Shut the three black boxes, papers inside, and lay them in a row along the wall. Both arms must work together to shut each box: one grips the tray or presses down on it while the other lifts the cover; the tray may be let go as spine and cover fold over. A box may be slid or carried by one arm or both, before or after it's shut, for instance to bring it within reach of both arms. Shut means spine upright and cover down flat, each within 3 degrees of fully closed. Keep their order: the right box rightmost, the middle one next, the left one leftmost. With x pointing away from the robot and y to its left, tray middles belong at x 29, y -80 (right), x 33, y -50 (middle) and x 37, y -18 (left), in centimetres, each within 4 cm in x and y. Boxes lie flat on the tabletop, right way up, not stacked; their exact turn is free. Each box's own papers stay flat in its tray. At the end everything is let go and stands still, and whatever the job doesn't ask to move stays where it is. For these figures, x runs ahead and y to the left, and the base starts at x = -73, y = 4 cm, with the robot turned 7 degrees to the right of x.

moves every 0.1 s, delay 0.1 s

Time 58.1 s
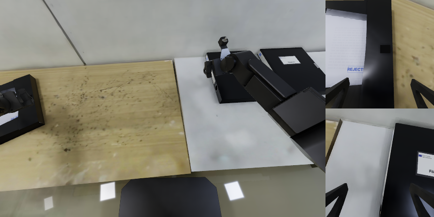C559 R554623373485579559597499526100e599580276 L349624325468579552585500553099e384578226

hold
hold
hold
L496508507
L492516515
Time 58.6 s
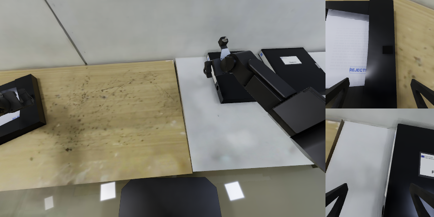C559 R555623372485579559597499526100e600580276 L349624326467579553585500552099e384578227

L488523517
L490530514
L494536506498499498500
L496537501
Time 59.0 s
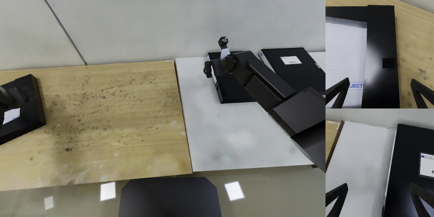C559 R555623372485579559597499526100e600580276 L345630333467577554586500552099e385577235

L499533498497499499500
L501527498497500499500
L502515500
L501508498
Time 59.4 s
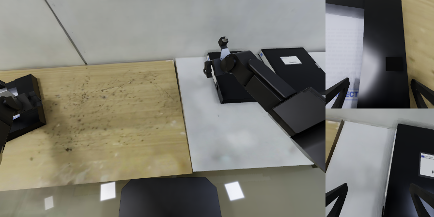C559 R555623372485579559597499526100e600580276 L344640334468578553585500552099e387578239

L502504499499500500460
L503503500500500500460
L503503500500500500473
L504503500499501500487
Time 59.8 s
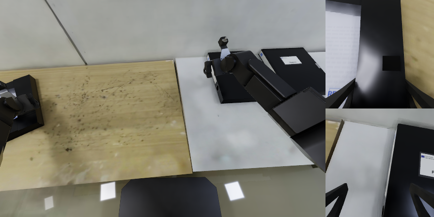C559 R555623372485579559597499526100e600580276 L343640333467579553585500553072e387578240

L504503500499501500487
L503503500500500500487
L513501501500501500490
L523500503499502500490
L535498505499504500490
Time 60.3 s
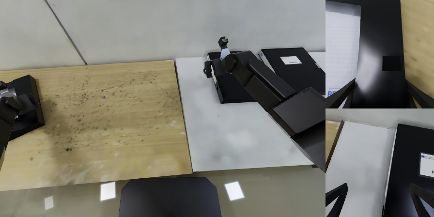C559 R555623372485579559597499526100e600580276 L345640334467579552585501553072e388579239

L538496505500505501490
L538495505500505501490
L538495505501504501490
L539496506501504500490
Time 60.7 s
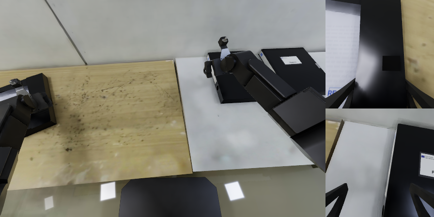C559 R555623372485579559597499526100e600580276 L359640336468579552587502550072e391584237

L538496506501505500490
L537496506501505500490
L536496505501504501490
L535496505501503501490
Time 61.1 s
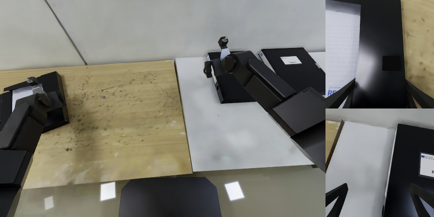C559 R555623372485579559597499526100e600580276 L373640338471579554589502545072e395588237

L538496505501504500490
L538496505501504499490
L535496504501504500490e515511500
L535496505501504500490e516512501
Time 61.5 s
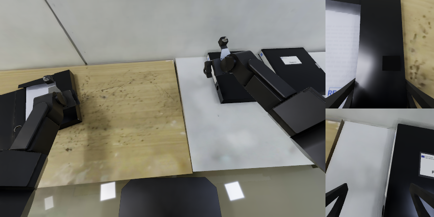C559 R555623372485579559597499526100e600580276 L388640340473579555591503541072e400592238

L537497505501503499490
L534497504501503500490
L536497505501504500490
L537497505501504500490
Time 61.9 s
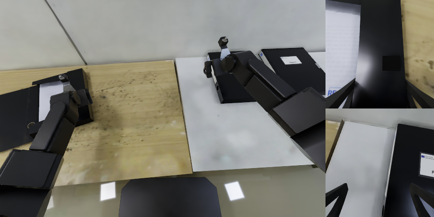C559 R555623372485579559597499526100e600580276 L402640342475579556593503538072e407596239

L537498505500504499490
L538499504500503499490
L538498505500503500490
L538499505500504499490
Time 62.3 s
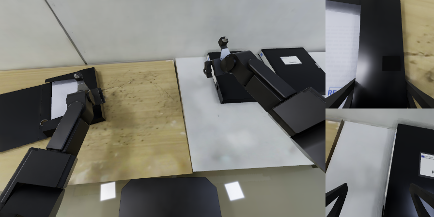C559 R555623372485579559597499526100e600580276 L416640343477579557594503535072e413599241

L538499505500504499490
L536499505500503500490
L537500505500504499490
L537500505500504499490
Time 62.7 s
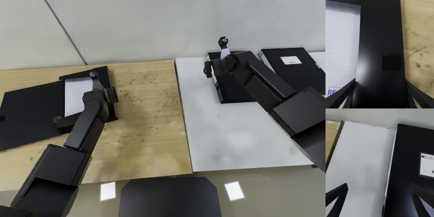C559 R555623372485579559597499526100e600580276 L431640345480579558595502530072e420601244

L534499505500503500490
L535498506500503500490
L534498507500503500490
L533498507500503500490
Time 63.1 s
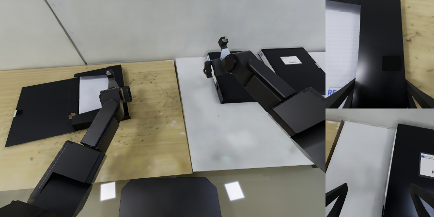C559 R555623372485579559597499526100e600580276 L446640347483579559597502525072e427603248

L532498507500503501490
L533498507500503501490
L534499507500503500490e524502509
L533499506e525502508
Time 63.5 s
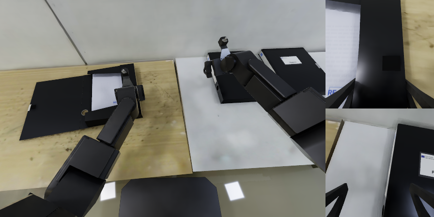C559 R555623372485579559597499526100e600580276 L460640349485579559598503521072e435604252

L532500506500502499490
L531500507
L531500507500503501490
L534502506500503499490
